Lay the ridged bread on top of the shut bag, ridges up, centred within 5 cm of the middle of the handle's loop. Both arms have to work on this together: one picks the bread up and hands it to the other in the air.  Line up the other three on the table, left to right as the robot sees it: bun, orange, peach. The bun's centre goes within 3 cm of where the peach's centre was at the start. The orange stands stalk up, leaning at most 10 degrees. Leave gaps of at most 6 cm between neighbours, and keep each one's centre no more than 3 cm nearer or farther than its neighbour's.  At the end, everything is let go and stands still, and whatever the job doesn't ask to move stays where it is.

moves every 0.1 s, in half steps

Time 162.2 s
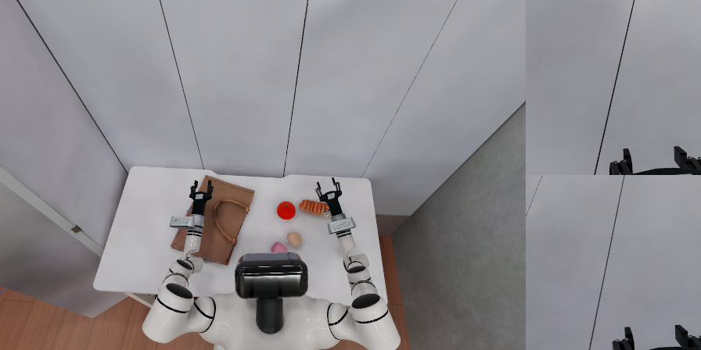C559 R567776415471476593595478524055e581751310 L442785417507482598596474489055e437751313

R500518520487498511500 L509496491499510512500
R501536540476496520500 L517494483495522524500
R509538521469504512500 L510488480495526528500
R517534493467510501500 L501484481496524529500
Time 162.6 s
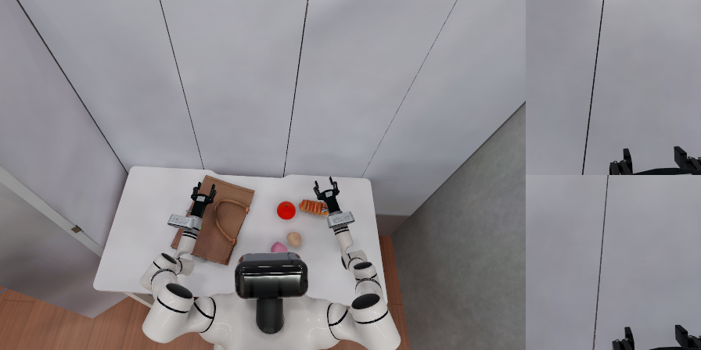C559 R566783419473488596596490526055e587747312 L447785413523488596596488475055e426744316

R534528477462512502500e649420491 L508484481496526529500
R540526475458514500500e620426483 L511486481496526529500
R536530474458512500500 L513484482498526530500
R535532476462512502500 L516486482496526529500
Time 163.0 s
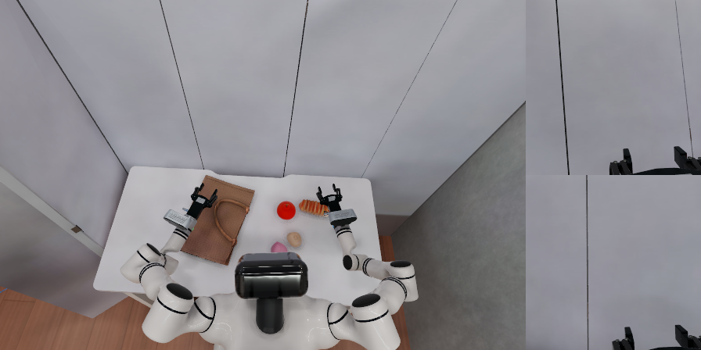C559 R571789414481514597598495519055e608735310 L451783408543498590590506458055e416733321

R534534477464514502500 L516486482496526529500
R528534478464514502500 L513486482496526529500
R525534479464512502500 L514486480496526529500
R524530480467512501500 L516486482496526529500
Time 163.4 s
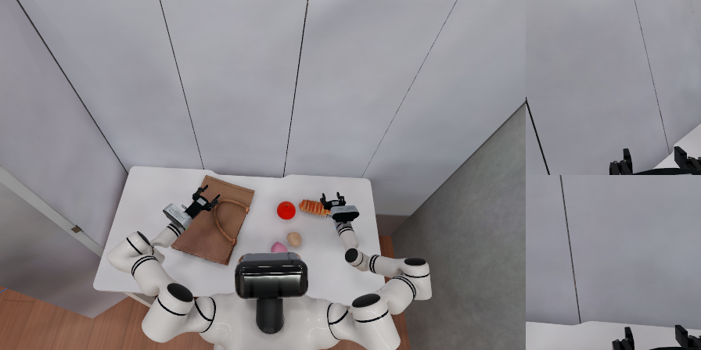C559 R577797409490538592599499511055e614726311 L454782404558512581578521441055e411721325

R524528480467512501500 L517486483496528529500
R521530481466512500500 L517486483498528530500
R522526484466512500500 L517486483498526530500
R519524484467512501500 L518488481496526529500
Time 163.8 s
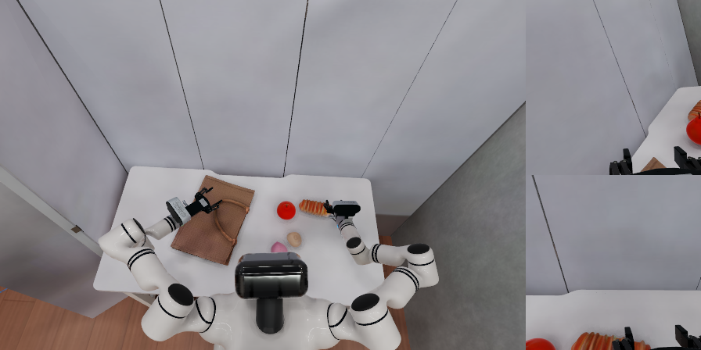C559 R581804404498560580600500502055e613716318 L458781399568527568559534427055e410708330

R518520486470510501500 L516486484497524528500
R513516489476508500500 L514486488498520523500
R511512495482508502500 L510488490499516519500
R506504499490504500500 L506492495499510512500
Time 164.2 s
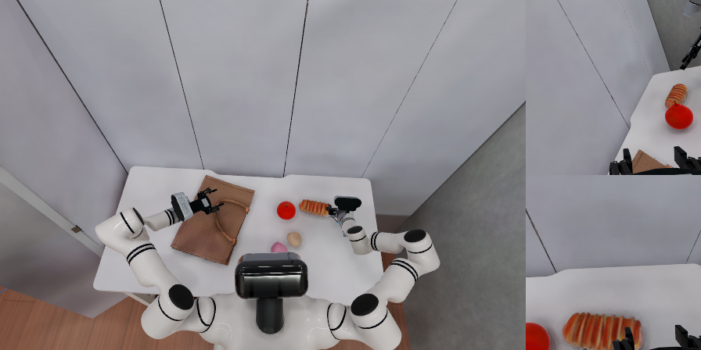C559 R584808401502573569600501496055e610708324 L461779396572539558544540419055e413697333

R506504499493502500500 L505494496499508509500
R506508495490504500500 L505498493499508509500
R508508496487506501500 L506496492499510509500
R504506498490504500500 L506496492497510510500
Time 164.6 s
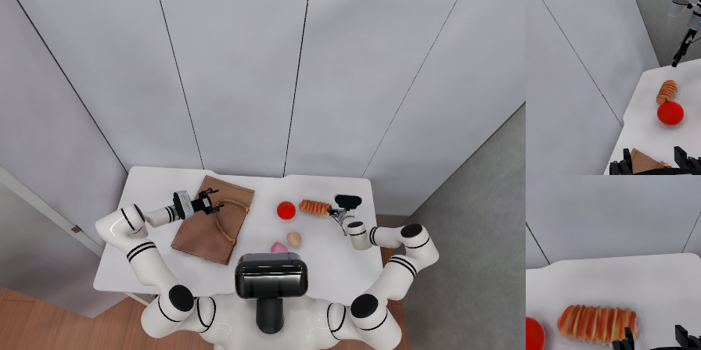C559 R586811400504578563600500493055e608704327 L462779394572544553536541416055e414693334

R504506498490504500500 L506496495499510512500
R505508496490502500500 L506494495500508510500
L502496497499504504500
R498498503
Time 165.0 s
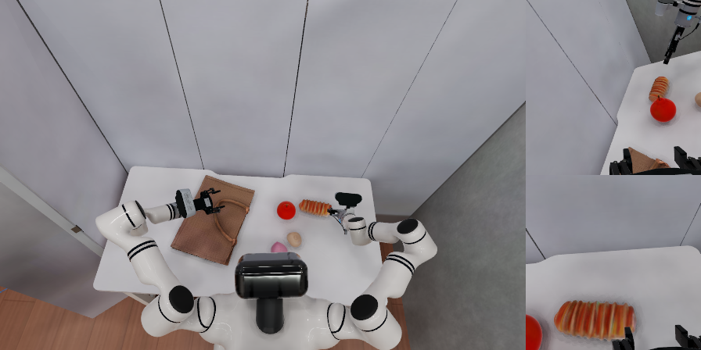C559 R586812399505581558600500492055e605702329 L463778394572548550531542415055e416690334

hold
hold
hold
R503512527503500500500
R504526552506500499500
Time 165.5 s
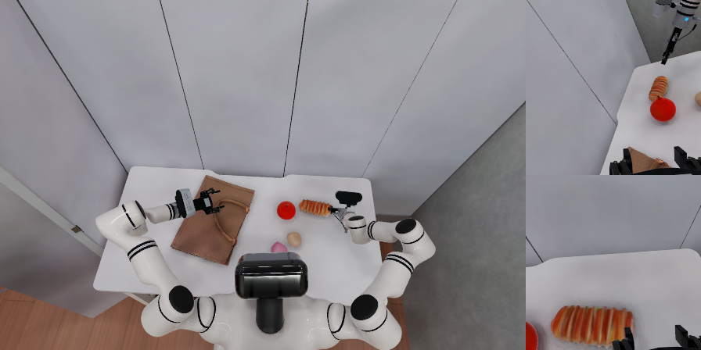C559 R588813403506580560600499492055e604704330 L463778393572548549530542415055e416690334

R500534562507500500500
R492538559506500502500
R494542550504500501500
R490544542504498501500
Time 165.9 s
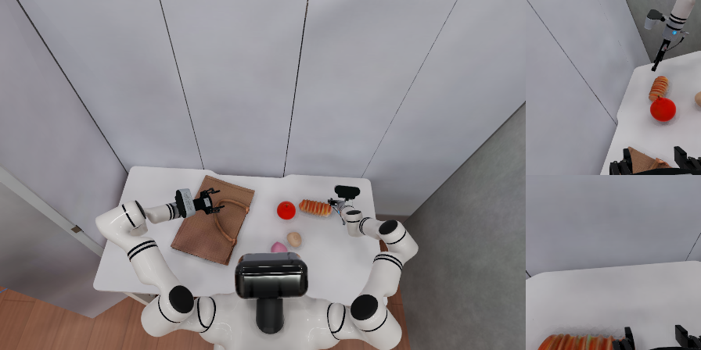C559 R589819415506577564600499491055e596713332 L463778394572548550530542415055e416690334

R487540525
R490540507
R492536501
R493536500
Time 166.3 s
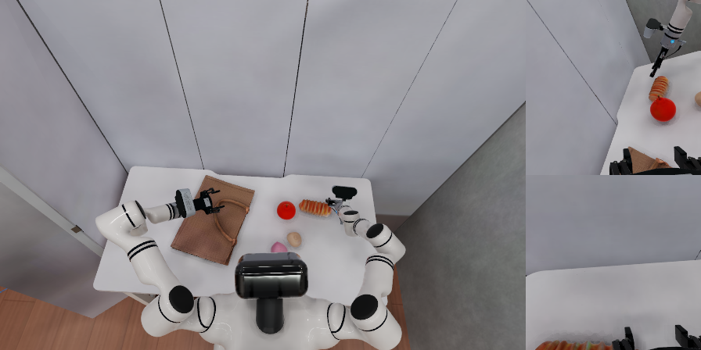C559 R589826418506576564600499492055e591720333 L463778394572548550530542415055e416690334

R491530499
R491524496
R493514490
R496506482
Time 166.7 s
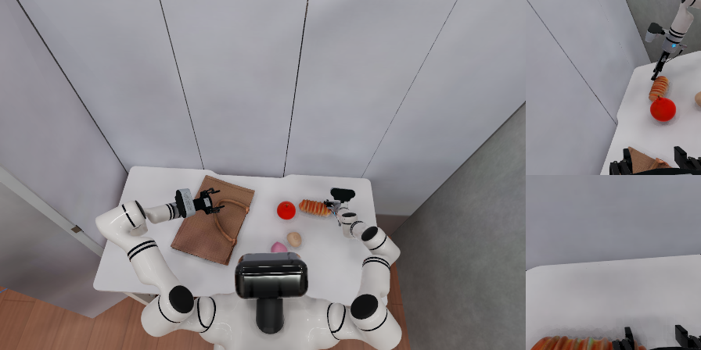C559 R587829417505576564600500492055e590724332 L463778394572548550530542415055e416690334

R500502466
R504502454
R508502447
R508502447
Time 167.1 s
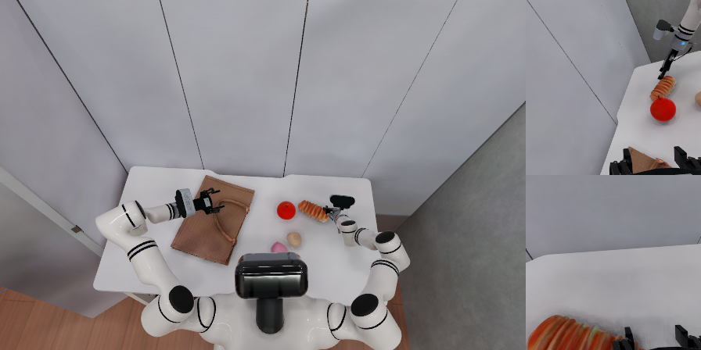C559 R586829409505576564600500492055e598723328 L463778394572548550530542415055e416690334

R506502447
R503500448
R501472464500494497500
R501442481498488496500
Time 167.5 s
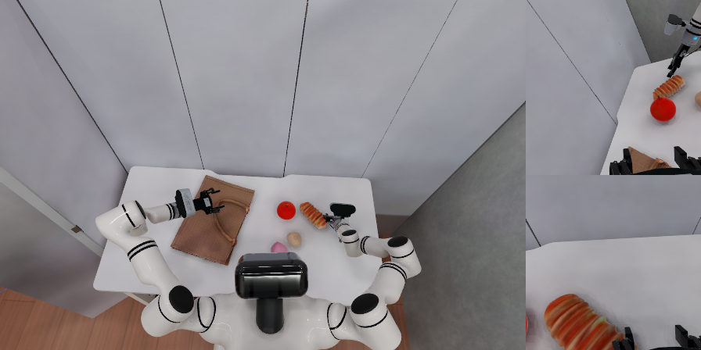C559 R585827400503577563600500496055e605721324 L463778394572548550530542415055e416690334

R503446495501476491500
R500466497503468490500
R492488487498464489500
R489492487498464489500
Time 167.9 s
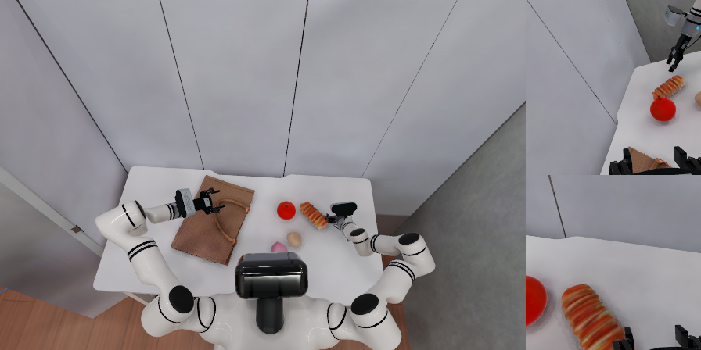C559 R584821398494577563598492518055e609713323 L463778394572548550530542415055e416690334

R488494489500462490500
R488498486500462490500
R495500487498464489500
R494498488498464489500
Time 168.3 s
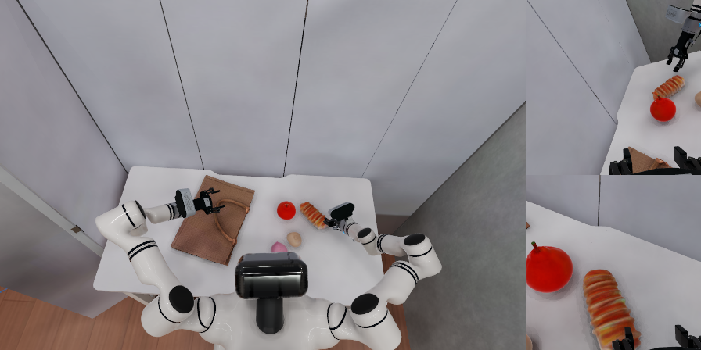C559 R581820395483579560589485544055e612711322 L463778394572548550530542415055e416690334

R491496489501462488500
R491496489501462488500
R499502492499478494500
R497500493499482494500
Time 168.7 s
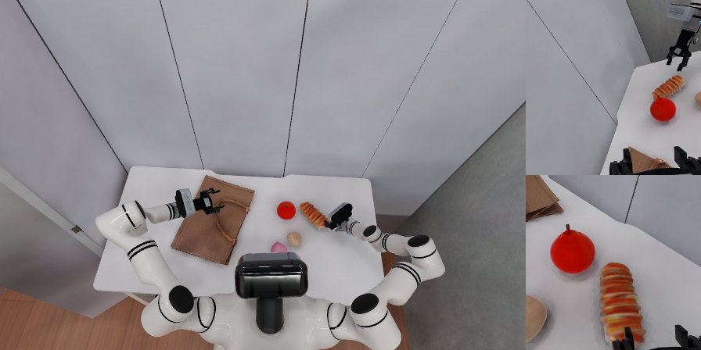C559 R579820393476580555576480562055e613710320 L463778394572548550530542415055e416690334

R493500490499474492500
R493500493497476493500
R496498495500476493500
R491498491501470491500
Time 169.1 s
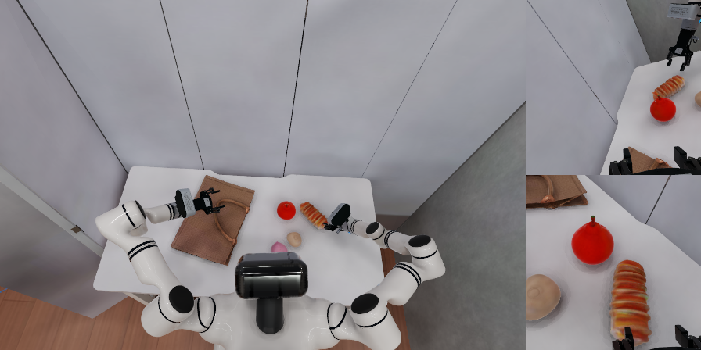C559 R577820392470581550562476575055e614710320 L463778394572548550530542415055e416690334

R495500489499478494500
R501500496500492497500
hold
hold
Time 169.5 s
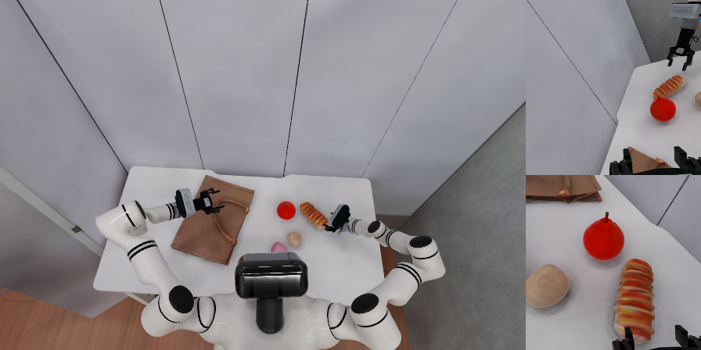C559 R577820391469582548556475579055e613710320 L463778394572548550530542415055e416690334

hold
hold
R479506509500514500500
R460510518500528500500
R441512527502524501500
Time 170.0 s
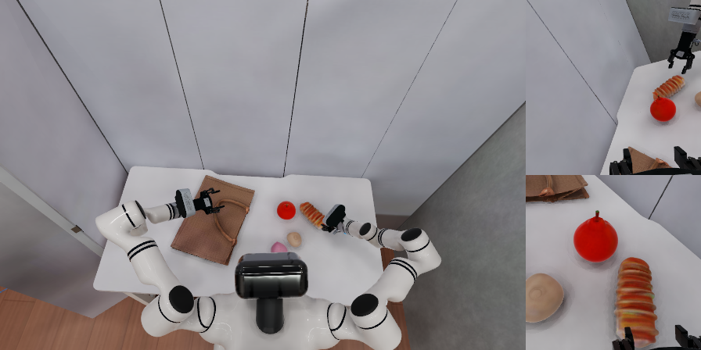C559 R574822392476583551566476571055e608708325 L463778394572548550530542415055e416690334

R447514529502520501500
R464514516502512501500
R480516510
R499524504
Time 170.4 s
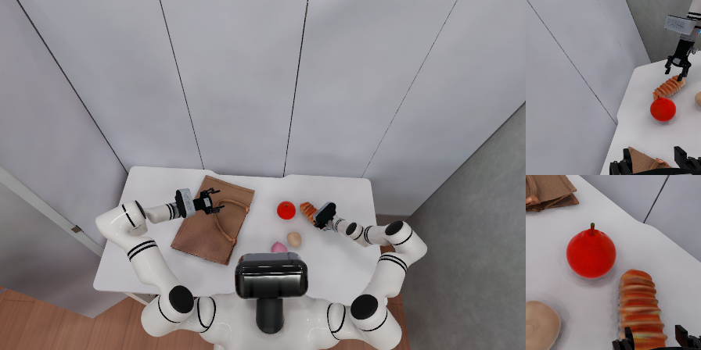C559 R569825396479582553571475566055e601710331 L463778394572548550530542415055e416690334

R501520498
R500520497
R500520500
R503522500
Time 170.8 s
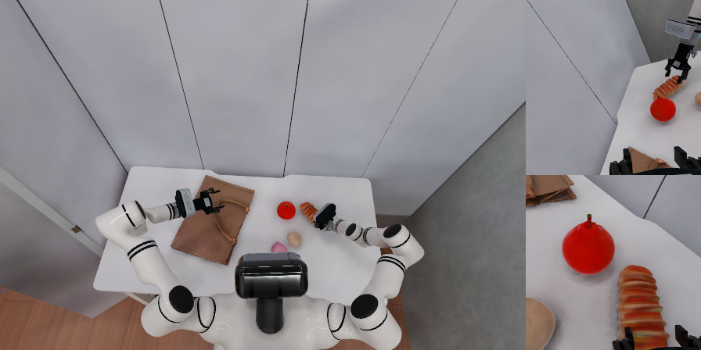C559 R570828396479582554571475566055e601714330 L463778394572548550530542415055e416690334

R498514496
R500512497
R500516500
R503518500
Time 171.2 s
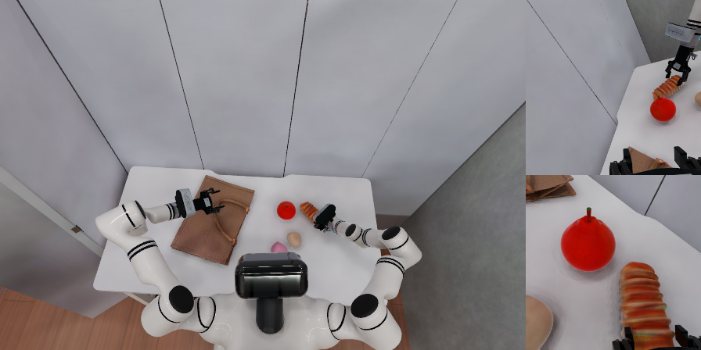C559 R570830397479582553571475566055e600716329 L463778394572548550530542415055e416690334

R500518497
R500512497
R498506496
R498504496
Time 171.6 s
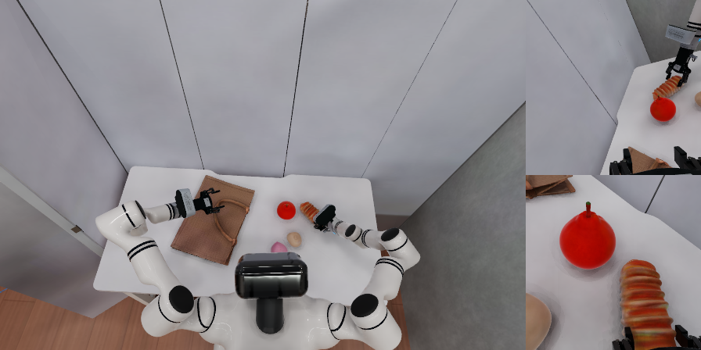C559 R570832397479582553571475566055e600718329 L463778394572548550530542415055e416690334

R498504496
R498502496
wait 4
R498502499499500502475
R500502500500500500475
R500502497500500500482
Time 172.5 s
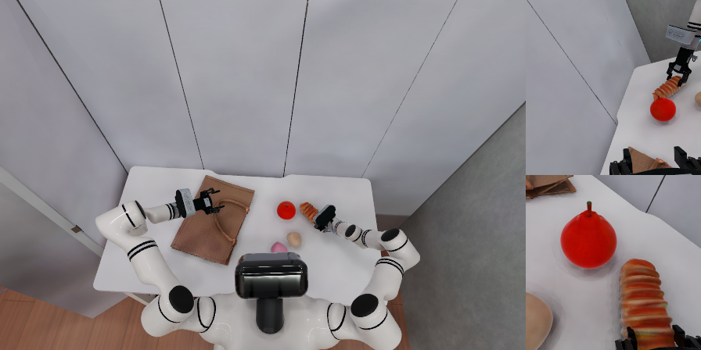C559 R570832397479582553571475566049e600718328 L463778394572548550530542415055e416690334

R500500500500500500482
R500500500500500500482
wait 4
R500470500 L511504498499504504500
R500442500 L521508495497510510500
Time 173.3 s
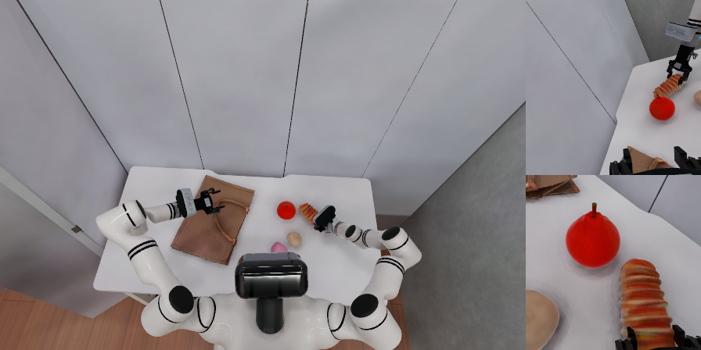C559 R569830395479583552571477567049e601715329 L464779393572550548528542414055e417689335

R503420512 L529510491498514513500
R509416519 L530510492498514513500
R502416514 L530512492498512513500
R496416512503500500490 L529510494499512512500
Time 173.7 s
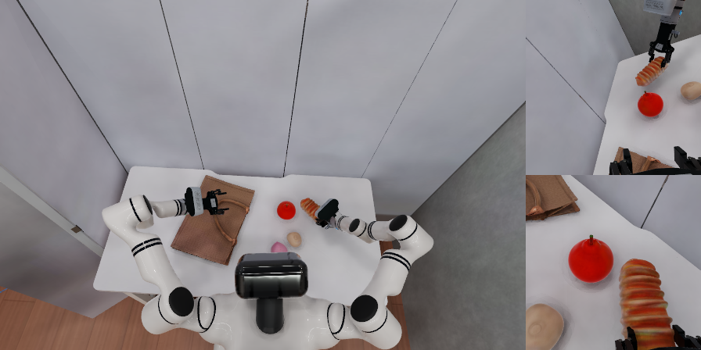C559 R569815395479583552571477567049e601700332 L469781392571557541517543411055e421686337

R496442512 L520506492498508506500
R481448509503494500490 L517506493497508508500
R467446498500490500490 L517510493497508510500
R462446505502490501490 L521506495499508509500
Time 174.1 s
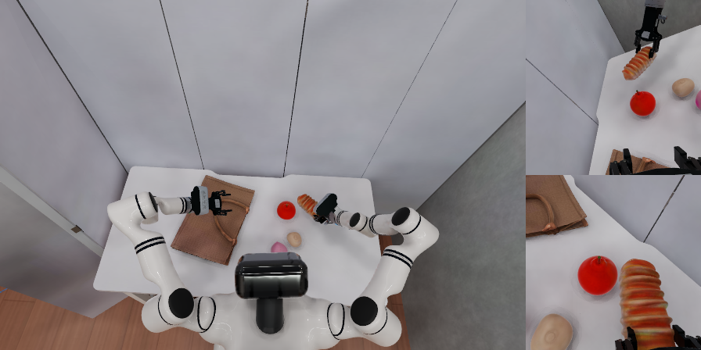C559 R564805395476583551567476570049e599690333 L472782391569562537510543410055e425683338

R453460503503486500490 L519508494498508506500
R439472496503482500490 L519508494499508509500
R426474494502480501490 L519510494499510509500
R427480492500480500490 L522508494499510509500
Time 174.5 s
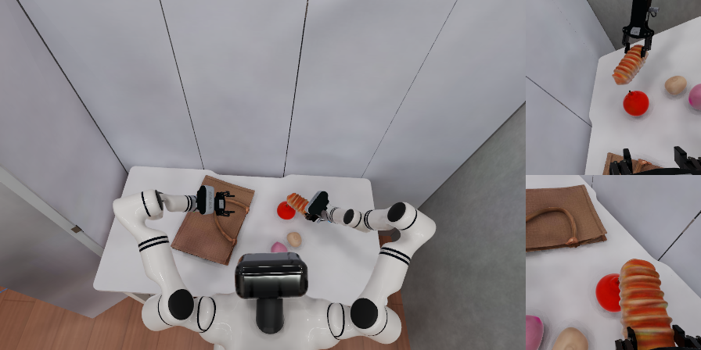C559 R553800394470582548559476577049e594685334 L475783390568566533502543410055e429682339

R424482492500478500490 L519508494499508509500
R421484490502478501490 L520506492497508508500
R449490496502486501490 L513506495498506506500
R449492496500486500490 L513506495500506507500
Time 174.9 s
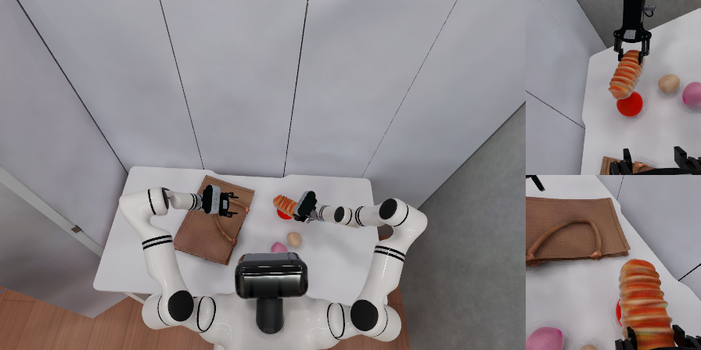C559 R540798392464582544549476584049e589683336 L478784390566570529496542409055e432680340

R437488495501482498490 L513508495500508507500
R421484493503478500490 L520508492497510508500
R449490496502486501490 L513506495498506506500
R449490496502486501490 L515504496499506504500
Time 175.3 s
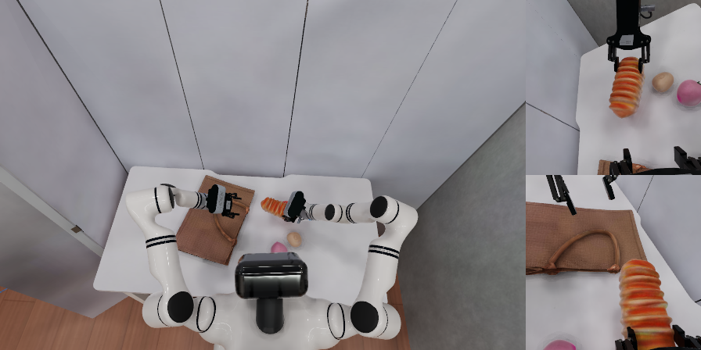C559 R529796390460582540539476589049e583682338 L480785389564573526490540409055e436679341

R442490495500484500490 L513508495498506506500
R433488494500482500490 L516508494500508507500
R449490496502486501490 L513506495500506507500
R461502496502488501490 L511506495498506506500
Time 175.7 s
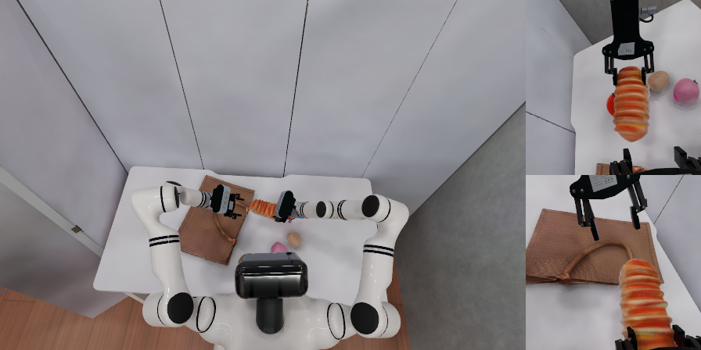C559 R518794389455582536529476593049e578682339 L483786388561576523485539409055e440679342

R470512498501490498490 L511506495498506506500
R475516497500492500490 L511504495499504504500
R478512496 L508504496500504503500
R486510500500496500490 L505504496
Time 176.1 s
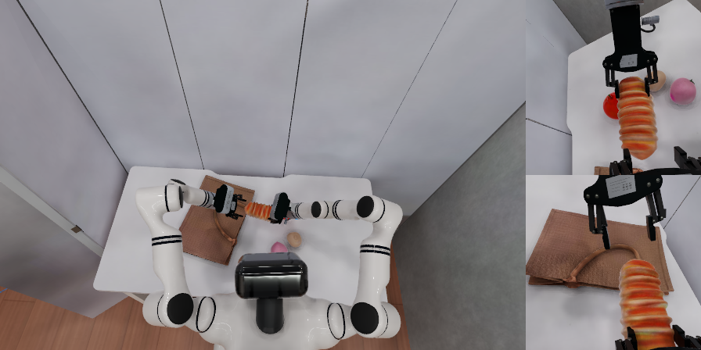C559 R513797388454582533524476594049e576685340 L484787388560577521482539410055e442678342

R484508501 L505504496499502502500
R484506501502496501490 L507504497499502504500
R486506500 L506504499
R489508502501496498490 L505504496499504502500
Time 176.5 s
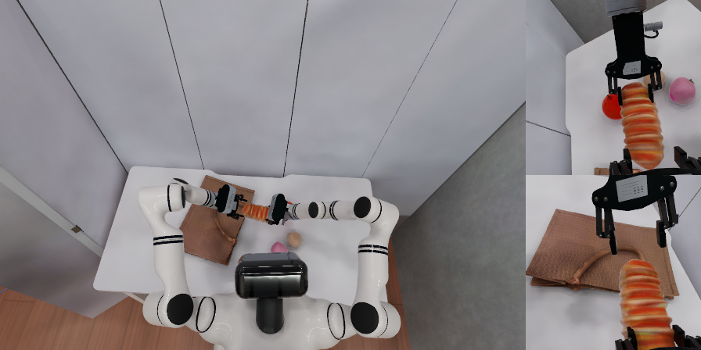C559 R511798387453582532522476594049e574687340 L485787388559578520480538410055e443678342

R492504501 L502504497
R494500501 L502502497
R498498503 L500504497
L500504497
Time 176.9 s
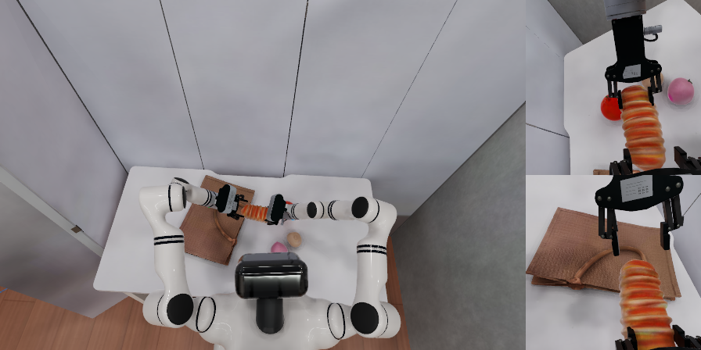C559 R510799387453582532521475595049e573687340 L486787388559578519479538410055e444679343

R498498503
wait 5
L515518503500498500500
L525532506
L531534505498496499500
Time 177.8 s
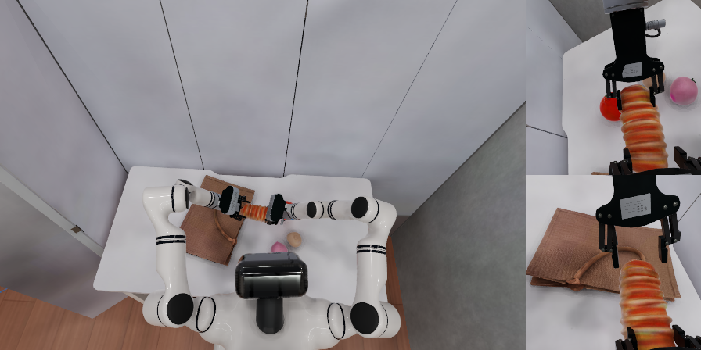C559 R510799388453582532521475595048e573687340 L488791388559579520480538410055e445681343

L518522503
L512518504
L509518509
L510520507
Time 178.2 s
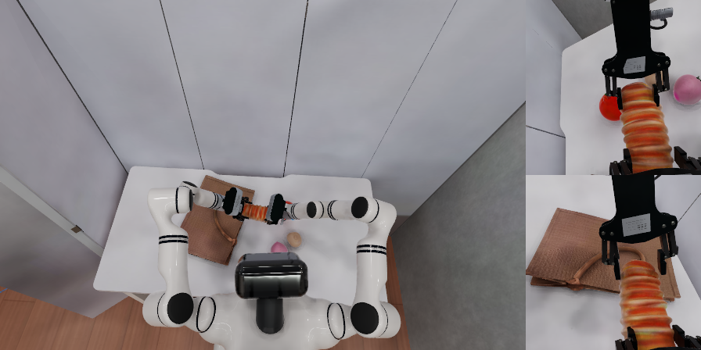C559 R510799388453582532521475595048e573687340 L490795390558579520481538409055e447685344

L509516504
L508514503
L505512506
L504512505
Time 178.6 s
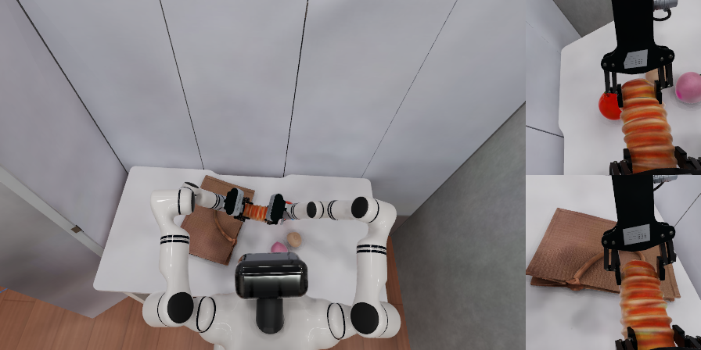C559 R510799388453582532521475595048e573687340 L491798391558579520481537409055e447689345

L505514503
L503510502
L504504501
hold
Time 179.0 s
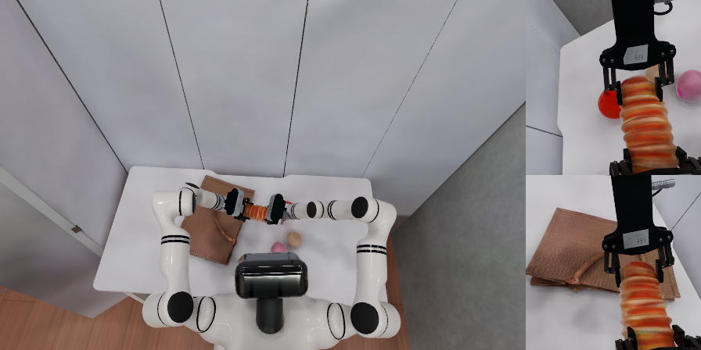C559 R510799388453582532521475595048e573687340 L491800391558579520481537409055e447690345

hold
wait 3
L502498501500498500475
L500498500500498500475
L500498500500500500483
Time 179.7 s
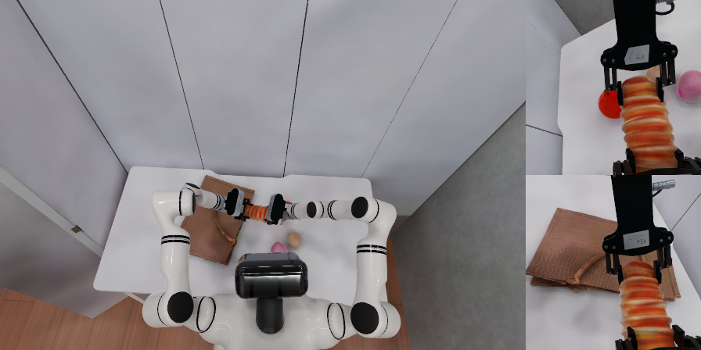C559 R510799388453582532521475595048e573687340 L491800391558579521482537409048e448690345

L500498500501500498483
L500498500501500498483
hold
hold
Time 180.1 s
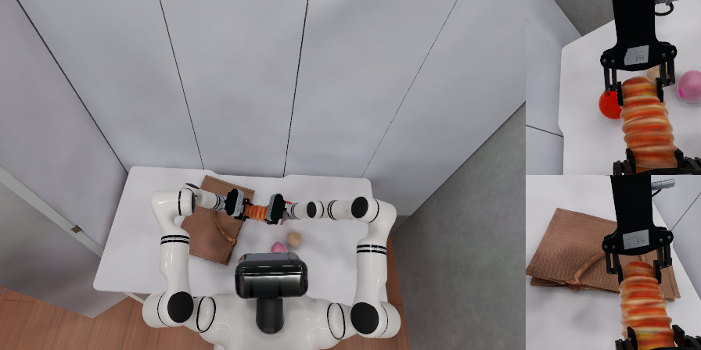C559 R510799388453582532521475595048e573687340 L491800391559578521482538409048e447690345

hold
hold
R502500501500500500514
R500500500500500500507
R500500500500500500506
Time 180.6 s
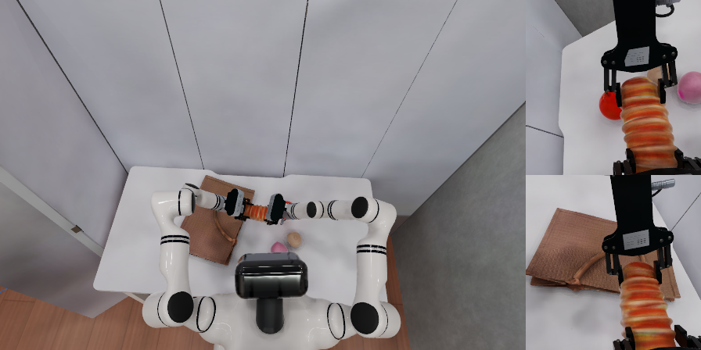C559 R510799388453582532521475595054e573687340 L491800391559578521482538409047e447690345

hold
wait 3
R507478493
R513456485
R522456476495504497500 L471512499500486503490
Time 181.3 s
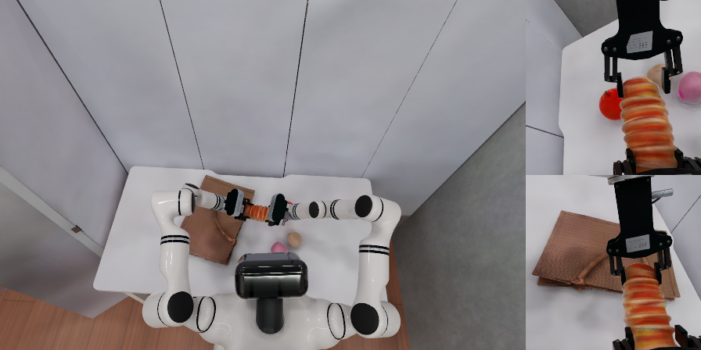C559 R512794385454583531521476595054e574682339 L491800391559578522483538409047e446690345

R525466471493508493500 L444522496499470504490
R514480478495506494500 L451518497498474503490
R507506476491508491500 L451516499498474503490
R514530466486512485500 L444520499500470503490
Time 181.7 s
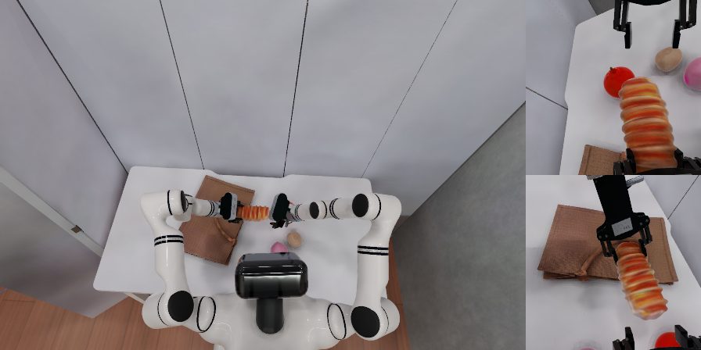C559 R517793380462588529527481594054e569675337 L481804391552579532499538408047e440688344

R504526466488504489500 L451518497498476503490
R502528467488504489500 L448518497496474502490
R513540465484512484500 L442520498500468503490
R502530470488506489500 L449520493498474503490
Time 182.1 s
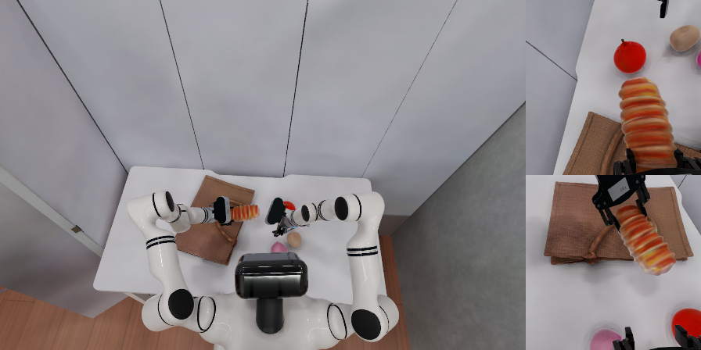C559 R519800374471593523532487594054e558675336 L471808390543581540514538409047e432689342

R502530470488506489500 L447524492496472502490
R514540466484512484500 L444526496499470502490
R506532467487506488500 L451526492497474500490
R505530469488504489500 L466530496499482502490
